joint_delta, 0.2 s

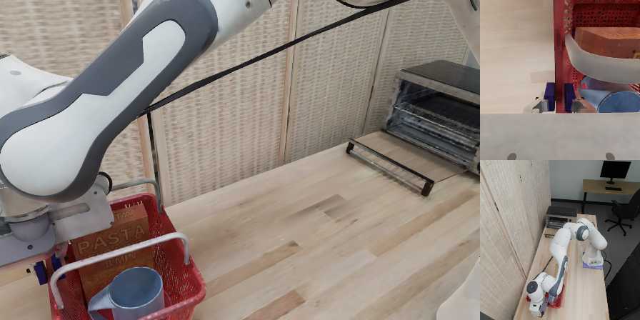R joints 29 39 29 -97 -17 128 -67, 384 544 143, -9 0 -100, -8 -100 0, 11. Camera -77 519 560, 72 -47 -51, -55 -84 1

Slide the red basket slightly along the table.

R500510503511503489482489
